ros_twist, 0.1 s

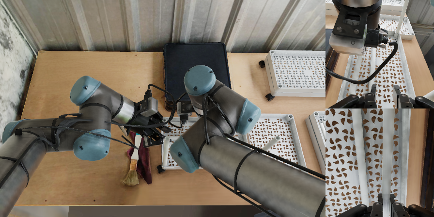R 471 -149 65, 2 -30 -95, 100 -9 5, 13. L 419 14 120, -10 -66 -74, -100 5 9, 31. Camera 120 52 878, 46 -3 -89, -3 -100 2

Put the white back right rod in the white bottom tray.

right_twist: {linear: {x: 0.000, y: 0.000, z: 0.000}, angular: {x: 0.00, y: 0.00, z: 0.00}}
right_gripper: {position: 0.003}
left_twist: {linear: {x: -0.026, y: 0.047, z: 0.017}, angular: {x: -0.17, y: -0.07, z: 0.08}}
left_gripper: {position: 0.031}
